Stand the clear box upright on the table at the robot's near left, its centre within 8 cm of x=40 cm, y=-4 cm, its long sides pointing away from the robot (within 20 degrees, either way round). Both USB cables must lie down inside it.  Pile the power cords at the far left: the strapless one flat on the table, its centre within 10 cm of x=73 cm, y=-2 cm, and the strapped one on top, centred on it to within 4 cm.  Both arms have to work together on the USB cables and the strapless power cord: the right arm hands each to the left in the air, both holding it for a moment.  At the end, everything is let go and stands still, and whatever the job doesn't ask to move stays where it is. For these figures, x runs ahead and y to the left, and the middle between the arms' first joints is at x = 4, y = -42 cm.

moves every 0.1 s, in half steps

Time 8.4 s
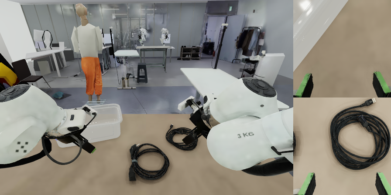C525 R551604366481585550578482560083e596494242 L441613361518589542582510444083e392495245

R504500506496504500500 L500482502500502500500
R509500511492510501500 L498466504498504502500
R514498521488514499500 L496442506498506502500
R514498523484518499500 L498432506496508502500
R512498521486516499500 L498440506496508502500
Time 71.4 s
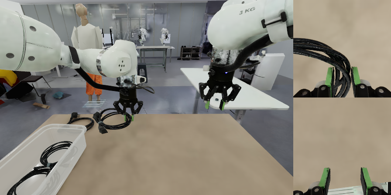C525 R570570367500600499599500484044e597494251 L482598389499600495600501502025e420515292

L459476549498484500490
L459474547498486500490
L459476547498486500490
L455480547498484500490
L455482547498484500490
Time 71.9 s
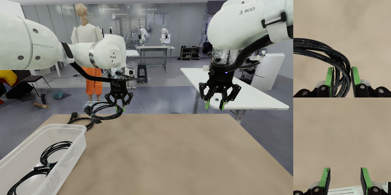C525 R570570367500600499599500484044e597494251 L469594402499600493599502517025e418521299

L455486547498484500490
L453488545498484500490
L451492544498484500490
L449496542498484500490
L449500540498486500490
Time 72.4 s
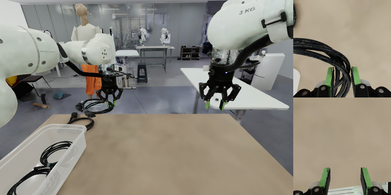C525 R570570367500600499599500484044e597494251 L455593414499600492595503531025e416528307

L449504538498486500490
L448508534500484500490
L448512532500484500490
L448518528498486500490
L448522528498486500490
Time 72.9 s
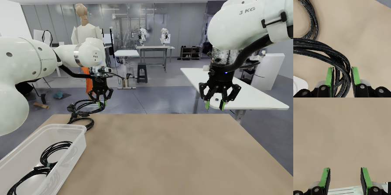C525 R570570367500600499599500484044e597494251 L440599422500600490589505545025e412536313

L448526524498486500490
L449526522500488500490
L451528520500488498490
L455530517500490498490
L473518510500494500490
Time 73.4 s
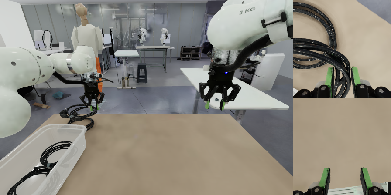C525 R570570367500600499599500484044e597494251 L426608427501599489584505554025e407540317

L480512507502496500490
L482512505500494500490
L472516506500494500490
L480512507500496500490
L492502505
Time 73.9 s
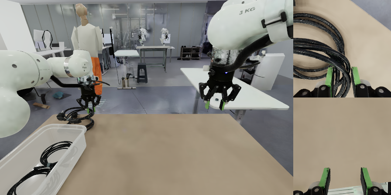C525 R570570367500600499599500484044e597494251 L421612429501599489581506558025e405541318

L494502502500498500490
L490502505
L490504505500498498490
L492504505502498498490
L492502505502498500490
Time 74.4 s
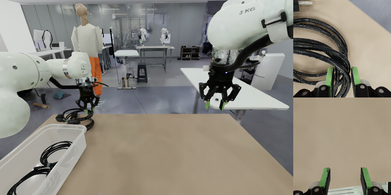C525 R570570367500600499599500484044e597494251 L418614429502599489580505560025e404542318

L492500503
L496496502
L500494502
L502494502
L502494500
L502494500
L502494500
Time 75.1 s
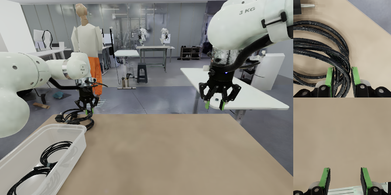C525 R570570367500600499599500484044e597494251 L418615430501599489580505560025e404542318

L502496500
hold
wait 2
L500514500
L500530500
L500542502502500502490
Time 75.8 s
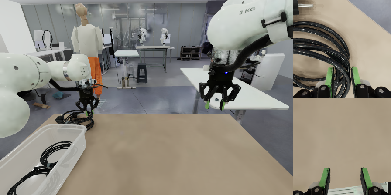C525 R570570367500600499599500484044e597494251 L418618429501599489580506560025e404542318

L500542502
L500530500
L498520500
L498510502502500502516
L500506502502500500516
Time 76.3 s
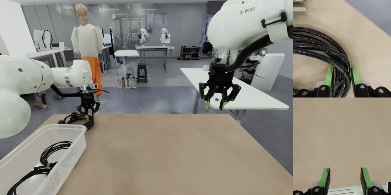C525 R570570367500600499599500484044e597494251 L418624430501600490580505560028e405542318

L500502500500500500516
L500502500500500500509
hold
hold
L500486500
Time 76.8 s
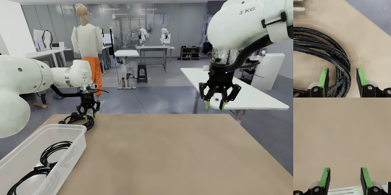C525 R570570367500600499599500484044e597494251 L418624430501600490580505560041e405541318

L500468500
L500440498
L498426496
L497420482
L498420468
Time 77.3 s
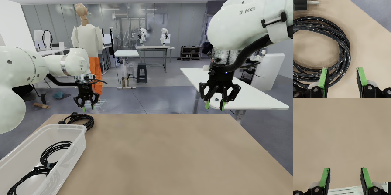C525 R570570367500600499599500484044e597494251 L418607428501600490580505560041e404537316

L497420456
L497424454
L497446464
L498466476
L499490490
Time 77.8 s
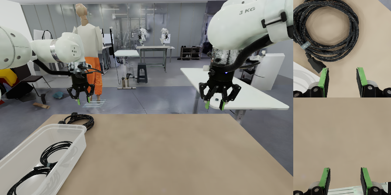C525 R570570367500600499599500484044e597494251 L418592419501600490580505560041e404525308

hold
hold
hold
hold
hold
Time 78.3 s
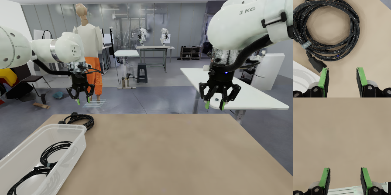C525 R570570367500600499599500484044e597494251 L417592419501600490580505560041e404525307

hold
hold
hold
hold
hold
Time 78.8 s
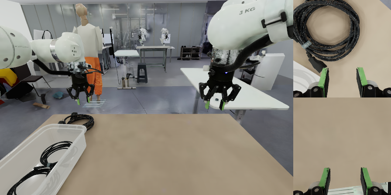C525 R570570367500600499599500484044e597494251 L417592419501600490580505560041e404524307

hold
hold
hold
hold
hold
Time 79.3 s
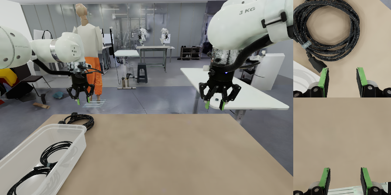C525 R570570367500600499599500484044e597494251 L417592419501600490580505560041e404524307

done
